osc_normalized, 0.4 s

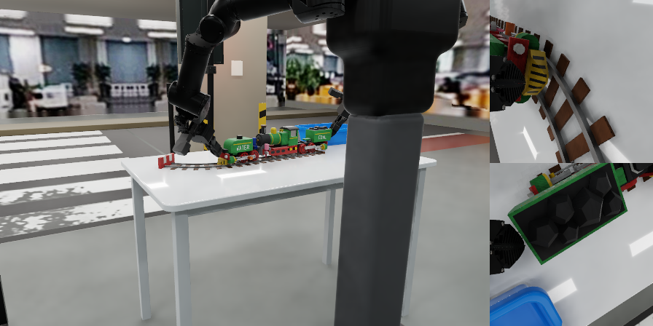R 592 -339 81, 44 31 -85, 85 -46 27, 0. L 540 269 53, 32 -63 -71, 89 45 0, 0. Camera -729 828 344, 86 -46 -23, -47 -88 0

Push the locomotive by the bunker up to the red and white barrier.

[0.000, 0.010, 0.000, 0.000, 0.000, 0.000, 1.00, 0.000, -0.002, 0.000, 0.000, 0.000, 0.000, 1.00]
